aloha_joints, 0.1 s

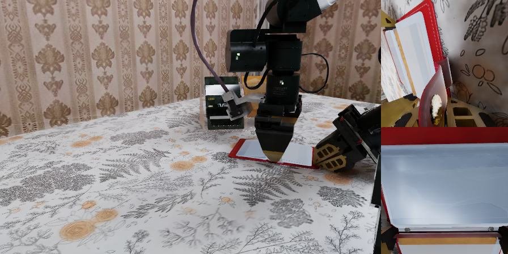R joints 50 133 106 -63 0 26, 284 34 18, -1 -1 -100, 41 -91 0, 93. L joints -75 112 56 -30 -47 5, 200 33 12, 72 16 -68, -67 -13 -73, 0. Camera -8 536 228, 69 -65 -30, -69 -73 0
[-1.306, 1.959, 0.977, -0.531, -0.821, 0.095, 0.00, 0.877, 2.328, 1.843, -1.093, 0.000, 0.450, 0.99]

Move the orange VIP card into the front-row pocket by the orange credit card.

[-1.301, 1.972, 0.988, -0.535, -0.788, 0.099, 0.00, 0.876, 2.329, 1.844, -1.094, 0.002, 0.447, 1.00]
